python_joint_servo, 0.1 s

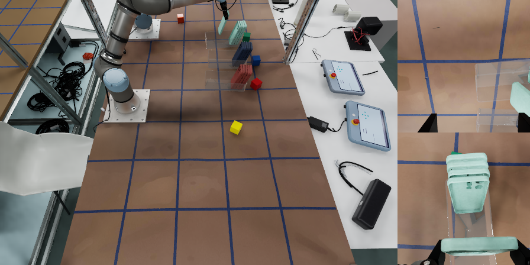R joints 127 -51 60 -114 -100 33, 604 194 211, 29 2 -96, 5 -100 0, 74. L joints -71 -83 -108 -86 71 -71, 456 293 266, 0 -35 -94, 100 1 0, 88. Camera 431 -1136 1006, -1 50 -87, 100 -1 -1
right.servo_j([2.223, -0.883, 1.042, -1.992, -1.746, 0.580])
right.gripper.move(0.074)
left.servo_j([-1.246, -1.452, -1.878, -1.498, 1.236, -1.232])
left.gripper.move(0.088)

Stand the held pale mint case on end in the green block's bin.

right.servo_j([2.228, -0.888, 1.065, -2.046, -1.756, 0.532])
right.gripper.move(0.050)
left.servo_j([-1.246, -1.451, -1.878, -1.499, 1.237, -1.233])
